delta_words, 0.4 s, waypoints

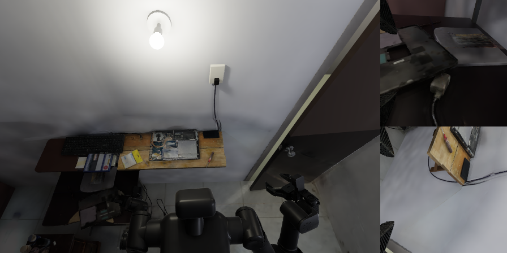R 427 1069 379, -36 58 73, 90 1 44, 95. L -598 1553 367, -77 58 25, 60 80 -4, 88. Camera 1206, -2 83 56, 100 2 0

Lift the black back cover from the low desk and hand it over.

L right 9 down 26 away 2 tipaway 0 close 28
